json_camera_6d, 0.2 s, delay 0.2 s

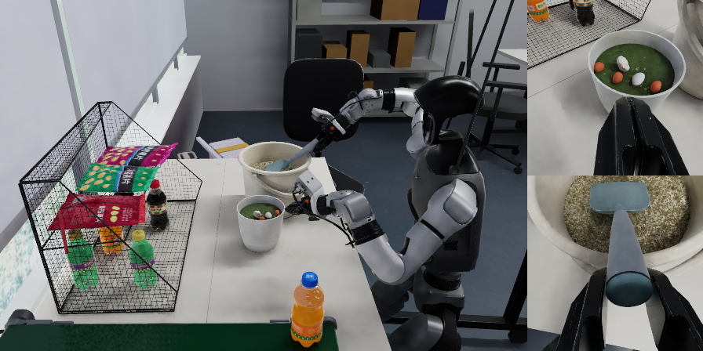R 157 -83 1327, -71 69 16, -20 -41 89, 24. L 63 84 1082, -73 13 67, 58 -39 71, 0. Camera 746, 0 -88 -47
{"right": {"position": [0.157, -0.083, 1.327], "rotation": [-0.679, -0.597, -0.427, -0.201, -0.408, 0.890], "gripper": 0.024}, "left": {"position": [0.063, 0.084, 1.082], "rotation": [-0.350, -0.914, -0.207, 0.584, -0.385, 0.714], "gripper": 0.000}}

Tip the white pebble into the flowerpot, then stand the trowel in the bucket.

{"right": {"position": [0.157, -0.080, 1.329], "rotation": [-0.678, -0.598, -0.427, -0.201, -0.409, 0.890], "gripper": 0.000}, "left": {"position": [0.063, 0.084, 1.083], "rotation": [-0.350, -0.913, -0.207, 0.584, -0.386, 0.714], "gripper": 0.000}}
